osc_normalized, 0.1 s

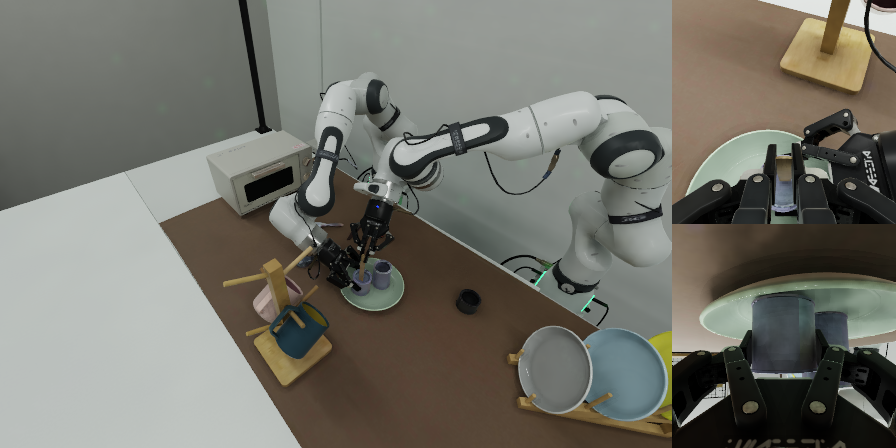R 553 -10 42, -33 76 -56, -92 -38 2, 57. L 553 -9 149, 66 27 -70, 38 -93 0, 14. Camera 993 370 787, -49 -56 -66, -75 66 0

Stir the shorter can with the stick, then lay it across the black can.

[0.000, 0.000, 0.000, 0.000, 0.000, 0.000, 0.61, 0.006, 0.004, 0.007, 0.005, -0.010, -0.004, 0.99]
